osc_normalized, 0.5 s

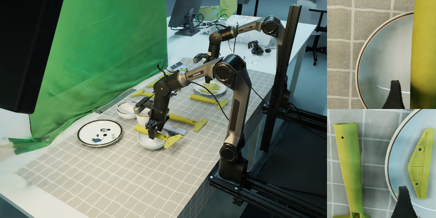R 336 -208 85, 4 8 -100, 13 -99 -8, 44. L 312 314 65, 19 0 -98, 8 -100 1, 52. Camera -250 1087 746, 48 -71 -52, -83 -56 0

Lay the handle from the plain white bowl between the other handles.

[0.000, 0.000, 0.000, 0.000, 0.000, 0.000, 0.11, 0.002, -0.003, 0.001, 0.000, 0.000, 0.000, -0.06]
